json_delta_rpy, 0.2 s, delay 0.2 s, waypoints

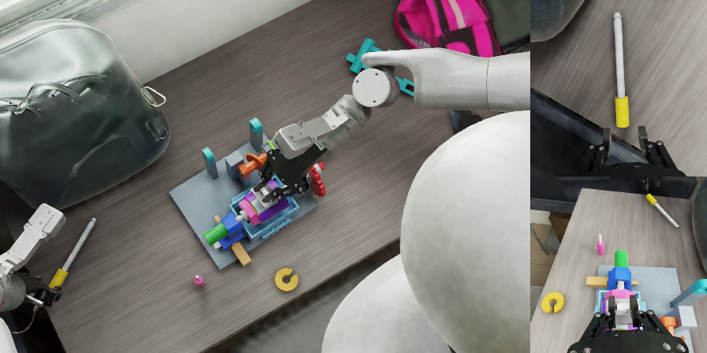R 342 22 142, -7 84 -54, 99 12 7, 17. L 412 433 59, 14 -18 -97, -83 -55 -2, 33. Camera 52 198 1220, 27 -16 -95, -51 -86 0

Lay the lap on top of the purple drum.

{"right": {"position": {"x": 2.1, "y": 3.4, "z": -12.0}, "rotation": {"roll": 2.3, "pitch": 4.0, "yaw": -3.8}, "grip": 0.00}, "left": {"position": {"x": 0.1, "y": 0.3, "z": 0.8}, "rotation": {"roll": 0.5, "pitch": -0.7, "yaw": -0.3}, "grip": 0.48}}
